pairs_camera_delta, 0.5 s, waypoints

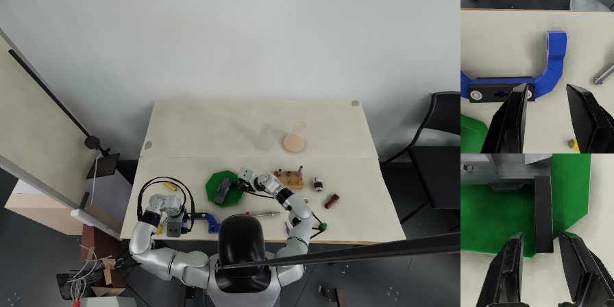R 57 144 1108, -58 20 79, 39 -78 48, 28. L -198 269 994, -2 54 84, -100 -3 0, 31. Camera 1053, -3 -53 -85

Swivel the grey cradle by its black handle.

R: position x=+1 y=-4 z=+5 rotation rx=+0.2 ry=-1.8 rz=-3.5 grip=-28 | L: position x=+0 y=+0 z=+0 rotation rx=+0.0 ry=+0.0 rz=+0.0 grip=+1
